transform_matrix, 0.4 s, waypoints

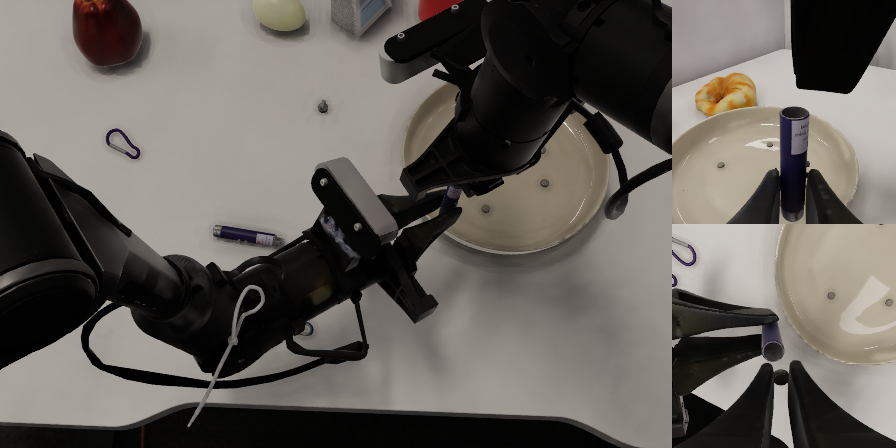R 282 -84 173, 10 7 -99, 57 -82 -1, 7. L 281 -65 107, 59 -78 -21, -80 -60 -1, 12. Camera -9 -8 715, 41 5 -91, 7 -100 -2
right matrix: 0.818 0.567 0.096 0.282 0.562 -0.824 0.073 -0.084 0.120 -0.006 -0.993 0.173; gripper: 0.007
left matrix: 0.121 -0.799 0.588 0.281 -0.172 -0.601 -0.781 -0.065 0.978 -0.007 -0.211 0.107; gripper: 0.012

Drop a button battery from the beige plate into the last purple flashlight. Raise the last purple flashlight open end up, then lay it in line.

right matrix: 0.818 0.568 0.095 0.286 0.563 -0.823 0.073 -0.077 0.120 -0.006 -0.993 0.162; gripper: 0.000
left gripper: 0.000
